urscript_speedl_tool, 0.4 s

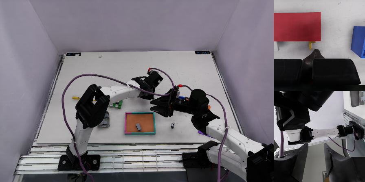R 59 637 360, -94 9 32, 0 96 -27, 36. L 48 821 522, 14 82 55, 97 1 -26, 0. Camera 881, -2 83 56, 100 2 0

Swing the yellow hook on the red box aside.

speedl(in_tool([0.000, 0.000, 0.000, 0.00, 0.00, 0.00]), a=5) # right
rq_move(146) # right
speedl(in_tool([-0.007, -0.021, 0.009, 0.01, 0.02, -0.01]), a=5) # left
rq_move(255) # left
